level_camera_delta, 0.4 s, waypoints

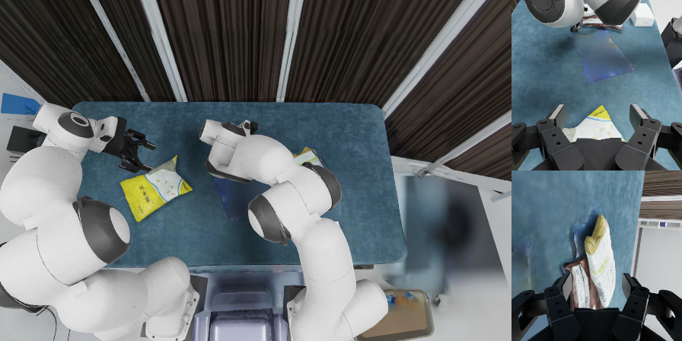R 110 1077 485, 84 53 -6, 54 -84 5, 61. L -338 929 409, 69 73 -6, 4 -12 -99, 75. Camera 1168, 2 93 37, 100 -2 0

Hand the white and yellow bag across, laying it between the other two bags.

R506496515507501487500 L493501486494503502501
